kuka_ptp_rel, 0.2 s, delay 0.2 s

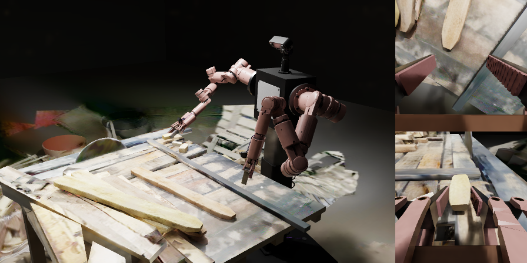R joints -127 24 108 -135 19 37 60, 457 -430 45, 83 22 -50, 26 -97 0, 37. L joints -120 -65 101 -139 -50 137 -20, 385 440 141, 24 0 -97, -66 -73 -17, 81. Camera 1027 1613 838, -32 -88 -34, -94 34 0

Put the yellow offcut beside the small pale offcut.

R: PTP_REL {A1 0.46, A2 0.78, A3 -1.04, A4 0.59, A5 -0.61, A6 -0.54, A7 -0.51}
R: GRIP(0.0)
